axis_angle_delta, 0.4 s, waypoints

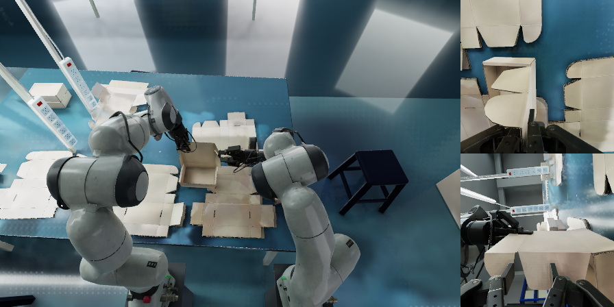R 517 36 186, 2 100 -1, -7 -1 -100, 52. L 546 192 203, -6 -26 -96, 100 -6 -4, 3. Camera -138 -7 1170, 56 0 -83, 1 -100 1

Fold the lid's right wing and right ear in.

right position: -1.4 1.4 1.2; rotation: 0.25 -0.52 -0.82 3.7; gripper: 5.3
left position: 0.1 0.0 0.0; rotation: -0.78 -0.25 -0.57 0.2; gripper: 0.0
